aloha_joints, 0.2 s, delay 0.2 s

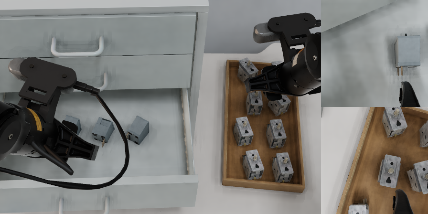R joints 6 129 -96 -1 33 -2, 536 -220 105, 46 8 -89, 19 -98 1, 41. L joints -30 106 -64 6 25 -8, 398 133 159, 48 -17 -86, -35 -94 -1, 32. Camera -1 -3 765, 60 -1 -80, -1 -100 1
[-0.531, 1.844, -1.112, 0.106, 0.429, -0.143, 0.32, 0.113, 2.260, -1.676, -0.021, 0.576, -0.035, 0.41]

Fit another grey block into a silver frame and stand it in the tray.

[-0.531, 1.844, -1.112, 0.106, 0.429, -0.143, 0.33, 0.024, 2.264, -1.667, 0.230, 0.592, -0.474, 0.42]
